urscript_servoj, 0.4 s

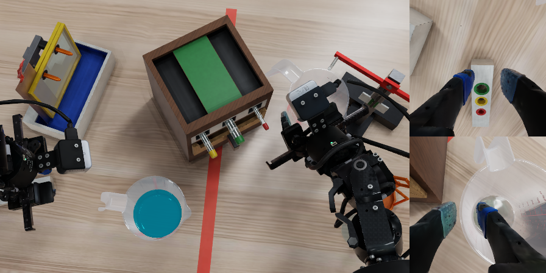R joints 26 19 -27 52 11 23 -14, 414 -114 69, 65 39 -65, 60 -79 12, 20. L joints -38 -57 68 76 -35 -42 43, 254 249 56, 3 -10 -99, -94 -33 0, 28. Camera 132 -12 818, 28 4 -96, 13 -99 0
servoj([0.4492, 0.3309, -0.4695, 0.9025, 0.1890, 0.4078, -0.2523]) # right
rq_move(199) # right
servoj([-0.6589, -0.9962, 1.1826, 1.3348, -0.6193, -0.7339, 0.7471]) # left
rq_move(179) # left

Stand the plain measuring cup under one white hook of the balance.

servoj([0.4497, 0.3290, -0.4697, 0.9101, 0.1851, 0.3993, -0.2405]) # right
rq_move(178) # left
